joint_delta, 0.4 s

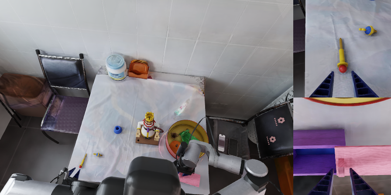R joints -63 -73 77 -129 -81 72 -10, 190 -212 98, -16 3 -99, -16 -99 -1, 29. L joints -2 87 -97 -101 -93 68 -72, 149 419 46, 82 -18 -55, -21 -98 0, 31. Camera 28 0 1264, 49 3 -87, 11 -99 2

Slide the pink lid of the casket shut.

R509508508508515493501471 L500500500500500500500499
